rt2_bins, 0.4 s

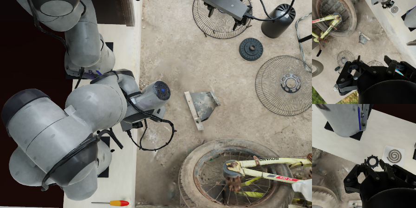R 133 -42 209, -40 -15 -90, -33 94 -1, 53. L 471 244 513, -1 -28 -96, -82 55 -15, 88. Camera 245 -194 1438, 1 17 -99, 100 1 1

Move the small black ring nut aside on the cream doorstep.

0 127 125 111 128 129 129 219 128 128 128 128 128 128 0
